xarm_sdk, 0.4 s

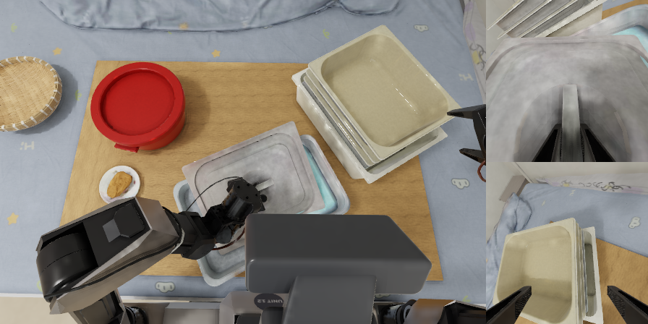R 369 -386 317, 50 -5 -86, -78 -46 -43, 80. L 291 18 127, 54 -41 -73, -84 -37 -40, 16. Camera 178 52 763, 29 0 -96, -1 -100 0
right.set_servo_cartesian([369.4, -386.0, 317.1, -153.8, -15.8, -67.3])
right.set_gripper_position(718)
left.set_servo_cartesian([290.8, 18.2, 127.2, -151.1, -33.2, -82.8])
left.set_gripper_position(145)

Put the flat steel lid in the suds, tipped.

right.set_servo_cartesian([369.5, -386.0, 317.2, -153.7, -15.8, -67.3])
right.set_gripper_position(724)
left.set_servo_cartesian([286.2, 19.9, 75.1, -152.1, -31.8, -82.5])
left.set_gripper_position(0)
